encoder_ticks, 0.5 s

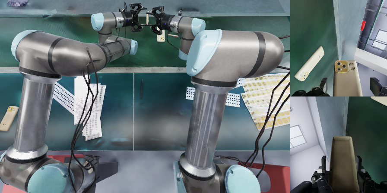R joints 86 -41 87 -196 -39 -91, 807 -12 177, 58 75 -32, -50 1 -87, 54. L joints 72 -30 69 -196 -127 80, 857 4 151, 52 -79 -31, 50 -1 87, 81. Camera 76 0 769, 39 1 -92, 1 -100 -1
3032,1585,3039,-178,1607,1014,54,2869,1709,2837,-184,608,2963,81

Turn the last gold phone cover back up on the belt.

3032,1585,3039,-178,1607,1014,14,2863,1713,2832,-184,613,2960,82
